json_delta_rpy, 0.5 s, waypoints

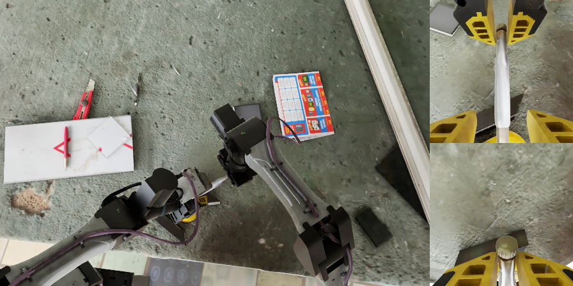R 311 -22 111, -9 10 -99, -80 -60 1, 15. L 250 60 134, 44 -59 -67, -80 -60 0, 40. Camera 59 -7 1053, 33 4 -94, 13 -99 0

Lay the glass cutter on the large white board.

{"right": {"rotation": {"roll": 0.1, "pitch": 0.0, "yaw": 0.1}, "grip": 0.00}, "left": {"position": {"x": 20.3, "y": -28.4, "z": -23.3}, "rotation": {"roll": -0.5, "pitch": -0.5, "yaw": 0.5}, "grip": 0.44}}
